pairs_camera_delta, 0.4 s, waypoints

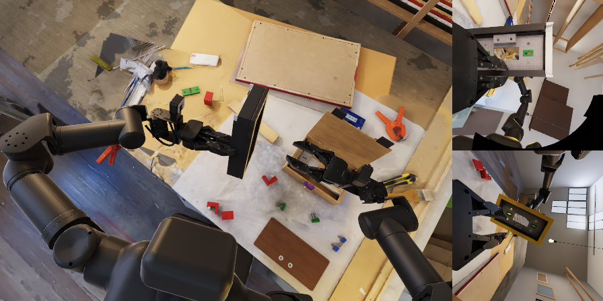R 208 -4 751, -86 -46 23, 50 -86 14, 42. L 20 -8 721, 93 32 -17, -35 72 -60, 18. Camera 957, 1 -29 -96

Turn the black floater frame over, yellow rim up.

R: position x=-94 y=+33 z=-25 rotation rx=-13.3 ry=-27.2 rz=+3.8 grip=+1 | L: position x=+0 y=+0 z=+0 grip=-18
